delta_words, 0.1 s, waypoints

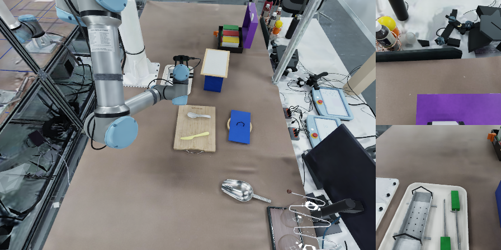R -33 818 928, -2 71 70, 100 1 2, 45. L 502 691 1689, 32 95 -4, -12 0 -99, 35. Camera 994, 1 82 57, 100 -1 0

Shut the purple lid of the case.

R right 0 close 1 L left 24 up 3 away 3 tipnear 1 tipright 5 close 35
